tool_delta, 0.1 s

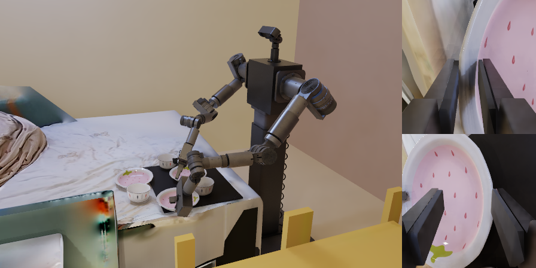R -118 807 1594, -34 73 -59, -6 61 79, 30. L -109 863 1382, -32 82 47, -7 -51 86, 11. Camera 905, 0 34 94, 100 0 0

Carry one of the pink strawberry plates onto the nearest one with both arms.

R484505503501498505501 L500500500500500500491
